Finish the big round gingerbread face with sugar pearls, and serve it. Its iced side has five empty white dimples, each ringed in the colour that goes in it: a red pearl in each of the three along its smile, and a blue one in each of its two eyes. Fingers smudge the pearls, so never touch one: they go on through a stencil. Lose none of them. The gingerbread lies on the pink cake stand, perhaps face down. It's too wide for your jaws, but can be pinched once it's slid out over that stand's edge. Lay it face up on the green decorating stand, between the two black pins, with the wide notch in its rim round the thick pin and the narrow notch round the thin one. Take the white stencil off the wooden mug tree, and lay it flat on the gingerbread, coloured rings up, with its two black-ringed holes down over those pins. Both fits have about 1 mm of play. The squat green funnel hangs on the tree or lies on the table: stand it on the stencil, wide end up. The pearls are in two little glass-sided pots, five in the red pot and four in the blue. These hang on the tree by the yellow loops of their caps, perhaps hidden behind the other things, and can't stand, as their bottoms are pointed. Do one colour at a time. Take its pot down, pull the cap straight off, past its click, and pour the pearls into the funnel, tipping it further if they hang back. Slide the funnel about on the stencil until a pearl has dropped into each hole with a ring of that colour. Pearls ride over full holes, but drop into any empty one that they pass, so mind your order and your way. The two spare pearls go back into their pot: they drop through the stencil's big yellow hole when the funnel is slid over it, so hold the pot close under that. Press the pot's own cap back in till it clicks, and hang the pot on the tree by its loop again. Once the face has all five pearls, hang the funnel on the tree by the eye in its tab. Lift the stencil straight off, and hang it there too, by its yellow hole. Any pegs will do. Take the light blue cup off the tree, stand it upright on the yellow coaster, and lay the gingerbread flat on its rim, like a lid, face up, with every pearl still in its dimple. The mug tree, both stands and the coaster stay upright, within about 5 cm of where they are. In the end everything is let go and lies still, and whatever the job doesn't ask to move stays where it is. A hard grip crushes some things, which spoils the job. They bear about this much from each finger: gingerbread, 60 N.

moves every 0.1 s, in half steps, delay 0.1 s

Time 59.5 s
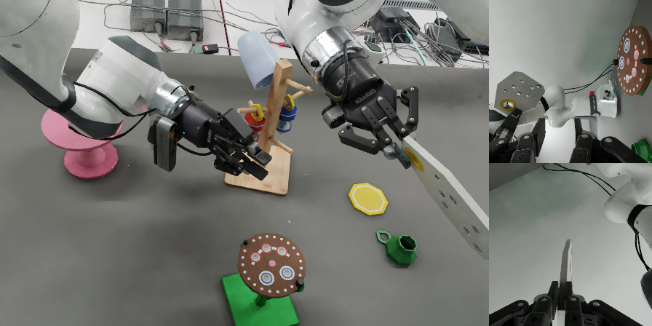C549 R573594340543509410576442530008e626556342 L528628359579500439500600499034e430547324

R492520485492564440491
R479536489492562438491
R471548494492562436491
R460564501490560434491
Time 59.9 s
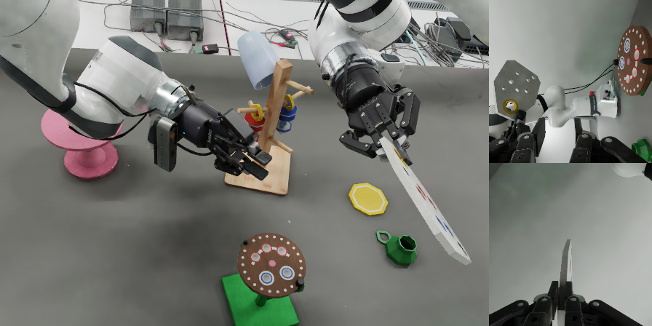C549 R570597341519498402565425514008e631552342 L528628359579500439500600499034e430547324

R451576506490560434491
R444586511492558434491
R442592515493558432491
R441590517492556434491
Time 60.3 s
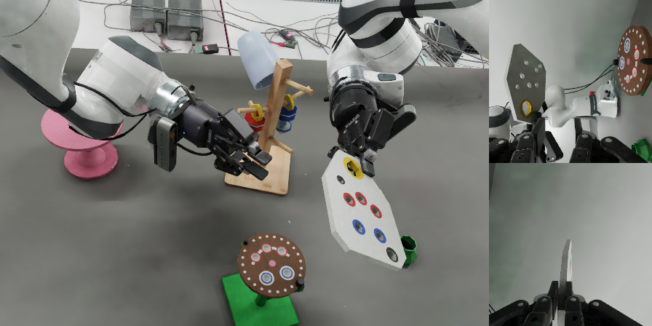C549 R560610345486495401538408500008e633551343 L528628359579500439500600499034e430547324

R443590517492554434491
R454574510493546445491
R465560504494538453491
R485534494494524469491
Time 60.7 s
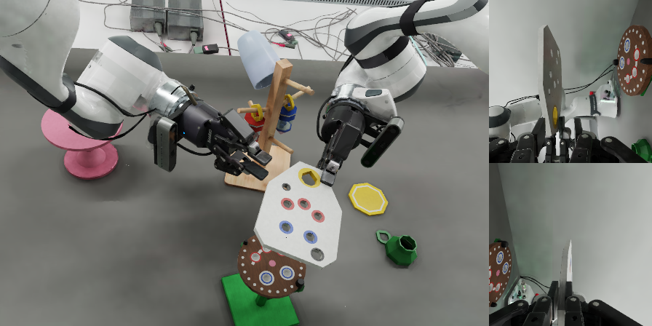C549 R551623350464499407513401496008e633551342 L528628359579500439500600499034e430547324

R497514490497516479491
R508502487498510488491
R510498487497510490491
R510498487497508490491
